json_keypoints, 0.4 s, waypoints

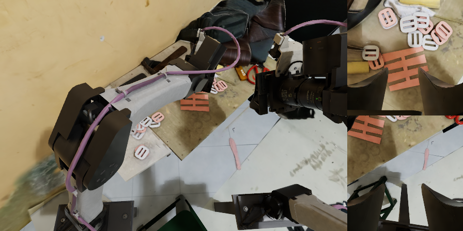R 268 -219 200, 62 10 -78, 18 -98 1, 61. L 413 -64 103, 69 -24 -69, -32 -95 2, 50. Camera 25 56 619, 44 -5 -89, -5 -100 3
{"right": {"points": [193.5, -231.7, 293.0, 260.7, -179.2, 199.3, 275.4, -259.2, 200.4]}, "left": {"points": [330.7, -35.1, 185.3, 401.9, -97.6, 103.6, 424.2, -30.7, 102.3]}}

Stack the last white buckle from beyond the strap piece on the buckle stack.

{"right": {"points": [192.9, -231.6, 292.4, 260.8, -179.3, 199.1, 275.0, -259.3, 200.1]}, "left": {"points": [387.7, -92.1, 158.3, 463.8, -150.4, 77.9, 482.0, -82.2, 76.7]}}
